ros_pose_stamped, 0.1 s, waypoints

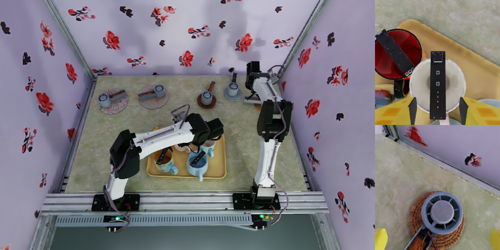R 526 -420 116, 30 -65 -70, -88 -47 7, 93. L 252 11 165, 50 29 -82, 48 -88 -1, 40. Camera -168 2 960, 51 -1 -86, -1 -100 1
right_pose: {position: {x: 0.5258, y: -0.4195, z: 0.1158}, orientation: {x: 0.799, y: -0.461, z: 0.316, w: 0.224}}
right_gripper: {position: 0.0926}
left_pose: {position: {x: 0.2515, y: 0.0113, z: 0.1653}, orientation: {x: -0.923, y: -0.235, z: -0.292, w: 0.081}}
left_gripper: {position: 0.0401}

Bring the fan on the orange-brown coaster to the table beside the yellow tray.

right_pose: {position: {x: 0.5238, y: -0.4193, z: 0.1112}, orientation: {x: 0.796, y: -0.471, z: 0.320, w: 0.204}}
right_gripper: {position: 0.0927}
left_pose: {position: {x: 0.2519, y: 0.0118, z: 0.1653}, orientation: {x: -0.923, y: -0.236, z: -0.293, w: 0.079}}
left_gripper: {position: 0.0411}
